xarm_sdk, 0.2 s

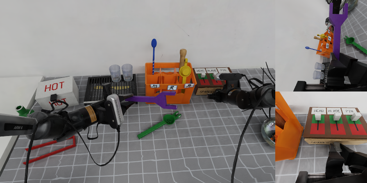R 481 -303 29, 71 0 -71, -1 -100 0, 22. L 356 73 162, 59 -77 -26, -53 -12 -84, 18. Camera 11 35 589, 66 2 -75, 0 -100 -3
right.set_servo_cartesian([480.8, -302.6, 29.4, -179.8, -45.1, -0.5])
right.set_gripper_position(187)
left.set_servo_cartesian([355.6, 73.0, 162.1, -107.1, -28.6, -134.1])
left.set_gripper_position(151)

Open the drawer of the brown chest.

right.set_servo_cartesian([465.8, -302.7, 27.6, -179.8, -45.1, -0.5])
right.set_gripper_position(99)
left.set_servo_cartesian([354.2, 71.3, 161.6, -107.2, -28.6, -134.2])
left.set_gripper_position(0)
